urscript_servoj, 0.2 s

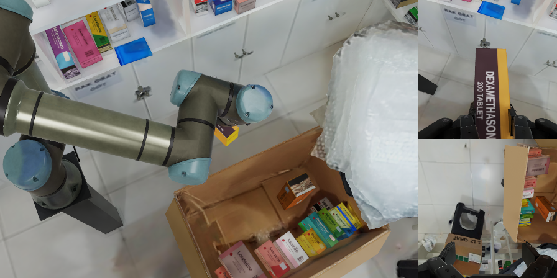R joints 45 -126 110 -96 -71 -41, 377 -394 1127, 48 -1 -88, -1 100 -1, 88. L joints 56 -82 102 -92 -73 38, 487 258 883, -7 41 -91, 96 26 4, 39. Camera 283 -131 1853, 16 32 -93, 90 -44 0
servoj([0.7849, -2.2034, 1.9131, -1.6676, -1.2354, -0.7183]) # right
rq_move(0) # right
servoj([0.9742, -1.4346, 1.7754, -1.6099, -1.2726, 0.6689]) # left
rq_move(142) # left

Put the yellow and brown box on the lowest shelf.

servoj([1.0554, -1.4930, 1.9405, -1.7895, -1.1791, 0.9394]) # left
rq_move(254) # left
